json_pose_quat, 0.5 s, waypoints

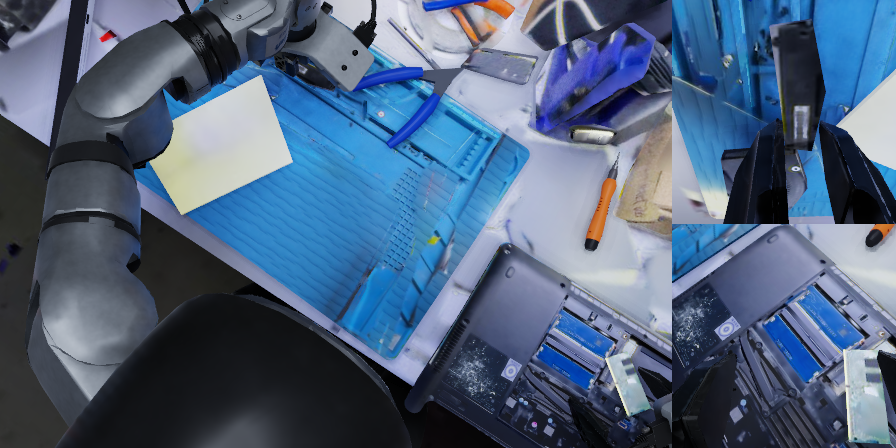R 203 -267 78, 36 66 -66, 80 -58 -14, 79. L 331 216 47, -2 0 -100, -100 2 2, 19. Camera 104 9 752, 13 9 -99, 55 -83 0
{"right": {"position": [0.203, -0.267, 0.078], "rotation": [0.243, -0.824, -0.389, -0.332], "gripper": 0.079}, "left": {"position": [0.331, 0.216, 0.047], "rotation": [0.006, 0.702, -0.712, -0.009], "gripper": 0.019}}

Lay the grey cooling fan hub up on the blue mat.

{"right": {"position": [0.204, -0.308, 0.070], "rotation": [0.176, -0.844, -0.397, -0.315]}, "left": {"position": [0.344, 0.235, 0.028], "rotation": [-0.029, 0.691, -0.721, -0.033], "gripper": 0.000}}
